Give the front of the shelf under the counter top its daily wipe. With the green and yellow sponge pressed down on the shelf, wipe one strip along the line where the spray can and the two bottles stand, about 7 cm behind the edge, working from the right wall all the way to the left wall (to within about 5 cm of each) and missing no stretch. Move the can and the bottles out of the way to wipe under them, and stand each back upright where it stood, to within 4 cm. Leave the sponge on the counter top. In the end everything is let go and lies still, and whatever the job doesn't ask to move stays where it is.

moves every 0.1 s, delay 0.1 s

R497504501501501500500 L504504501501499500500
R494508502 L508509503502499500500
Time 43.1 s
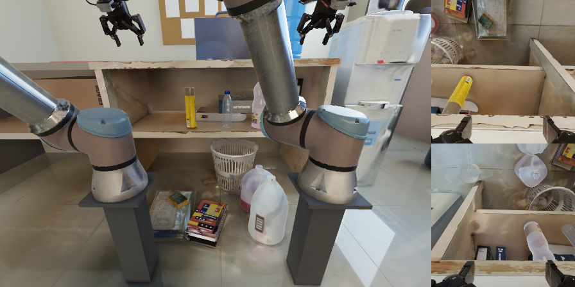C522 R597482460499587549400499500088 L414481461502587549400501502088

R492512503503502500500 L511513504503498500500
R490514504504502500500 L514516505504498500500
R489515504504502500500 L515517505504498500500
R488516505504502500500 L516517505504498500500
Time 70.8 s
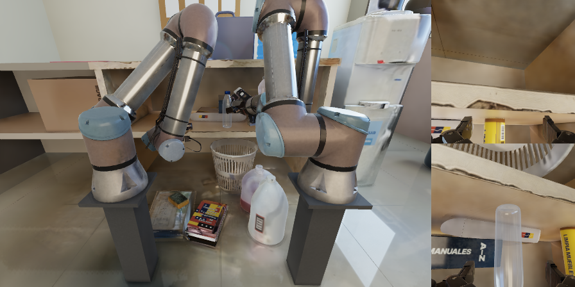C522 R523554497462531587408500460088 L447578488477544587403500475087

R491505519
R490506521
R490506521
R490506522
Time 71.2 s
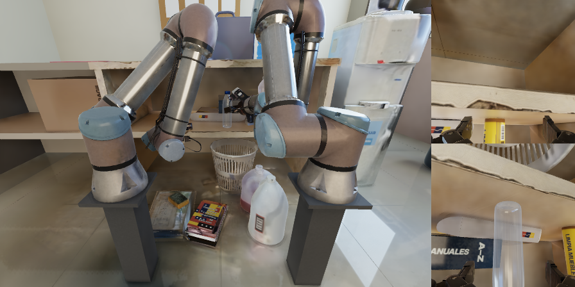C522 R521555501462530587408500460088 L447578488478544587403500475087

R491506519
R491505519
R491505519
R491504520
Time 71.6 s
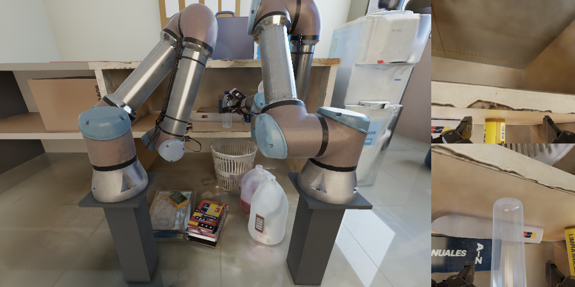C522 R518556506462530587408500460088 L447578488478544587403500475087

R492504519
R493504518
R493504517
R494504515
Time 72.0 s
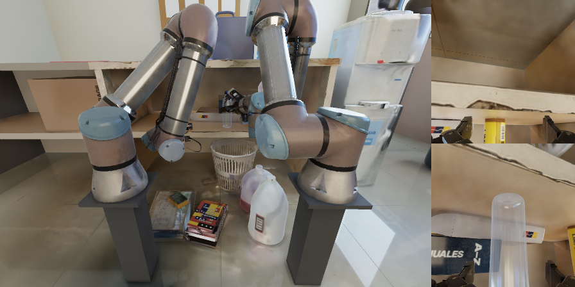C522 R517556510462530587408500460088 L447578488478544587403500475087

R494503514
R495503512
R496503511
R496503510
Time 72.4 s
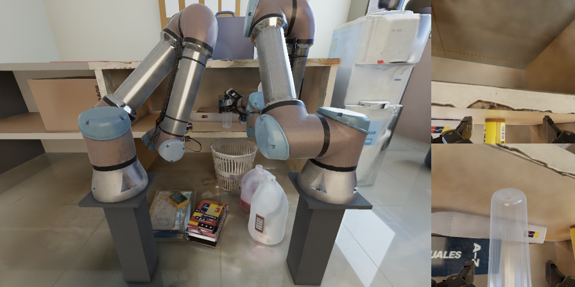C522 R515557513462530587408500460088 L447578488478544587403500475087

R497503509
R497502508
R497502507
R498502505
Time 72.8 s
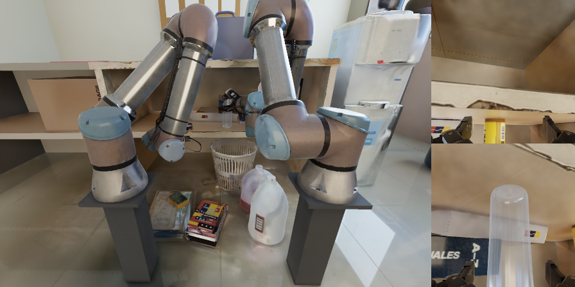C522 R514557516462530587408500460088 L447578488478544587403500475087

R499502504499500500460
R500502502499500500460
R500502501499500500460
hold
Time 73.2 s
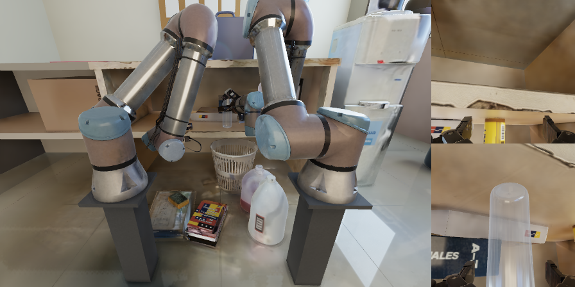C522 R513557517462531587408500460088 L447578488478544587403500475087

R500501500500500500460
R500500500500500500460
R500500500500500500460
R500500500500500500460
